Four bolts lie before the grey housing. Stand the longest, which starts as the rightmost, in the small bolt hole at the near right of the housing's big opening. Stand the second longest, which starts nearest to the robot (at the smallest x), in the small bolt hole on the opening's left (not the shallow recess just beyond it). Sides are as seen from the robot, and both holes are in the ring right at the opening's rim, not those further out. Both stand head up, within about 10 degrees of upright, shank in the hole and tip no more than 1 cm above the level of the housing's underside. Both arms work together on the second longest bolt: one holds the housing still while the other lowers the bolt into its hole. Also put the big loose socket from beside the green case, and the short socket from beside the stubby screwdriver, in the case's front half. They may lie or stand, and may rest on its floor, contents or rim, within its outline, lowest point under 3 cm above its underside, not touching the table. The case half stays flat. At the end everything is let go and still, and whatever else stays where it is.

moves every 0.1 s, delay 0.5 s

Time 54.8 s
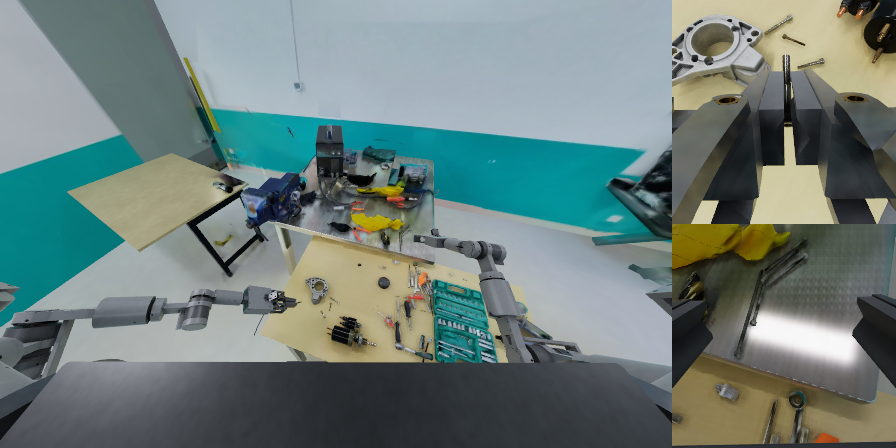C545 R614688407500567574600502498075e617643268 L455708330567571522531500405004e334615282 E500545

L514512496517523510496e515501523
L516514497523530514496e520501529
L517515501527534516496e524499534
L515516506531539517496e527496538
L513513513534542518496e529492540
L511510520536543520496e531489540
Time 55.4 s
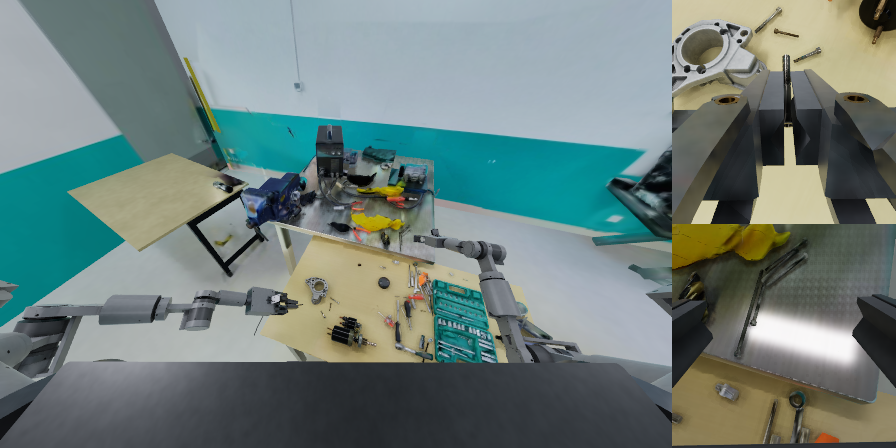C545 R614688407500567574600502498075e617643268 L458712328564574519508518402004e338615288 E500545

L509506528538544520496e532486540
L507501533538544520496e531483538
L506496537538542520496e530480535
L506491539536539519496e529479532
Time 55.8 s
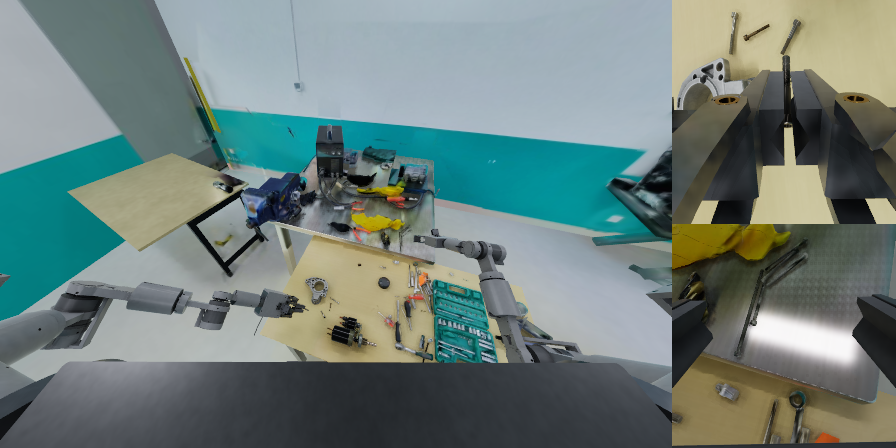C545 R614688407500567574600502498075e617643268 L464719330555581520448552432004e348613302 E500545

L505488538533535518496e526479528
L505486534528530515496e522480523
L505487528523525513496e518482518
L503489522517518510496e513487513
